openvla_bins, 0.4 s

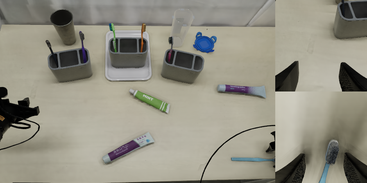R 499 244 868, -6 43 90, 22 89 -40, 50. L -365 33 720, -9 -36 93, 100 -6 8, 50. Camera 879, 5 -42 -90

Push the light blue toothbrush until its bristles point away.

119 91 144 132 107 78 129 128 128 128 128 128 128 129
